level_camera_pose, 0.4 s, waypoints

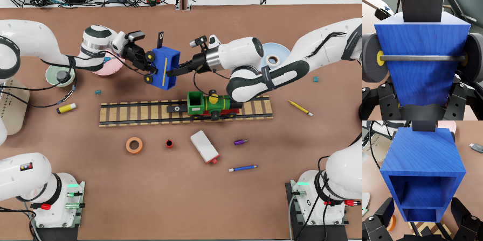R -44 841 543, -84 54 10, 44 56 70, 87. L -91 854 562, 84 0 -55, -45 -57 -69, 73. Camera 1035, -1 93 36, 100 1 0
R489710386416554510544556570087 L477714390584500445455443431073

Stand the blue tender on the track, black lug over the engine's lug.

R486712388416553512545557568088 L477714390584500445455442432033
